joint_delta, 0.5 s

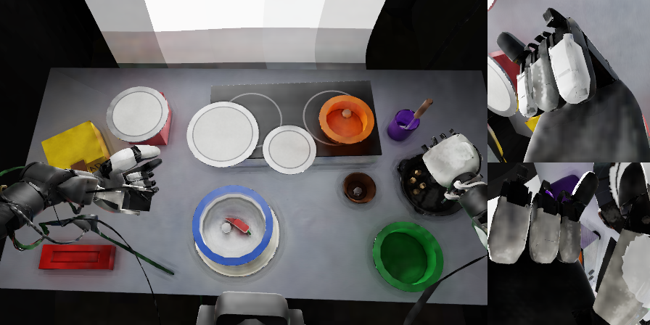R joints -83 -52 72 -159 -56 93, 445 -442 62, 13 3 -99, -93 -35 -13, 26, tips 44 98 66, 46 45 72, 26 75 5, 39 74 -10, 51 73 -28. L joints 34 -41 61 -20 39 -74, 440 212 144, 81 -56 -16, -13 9 -99, 24, tips 19 -97 76, 19 -46 77, 18 -73 13, 35 -73 3, 51 -72 -7. Camera 150 -8 870, 36 4 -93, 2 -100 -4

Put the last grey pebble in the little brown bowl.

R497449508527477464506t500499500i500501500 L500500500500500500504t500501500i500499500m500500500
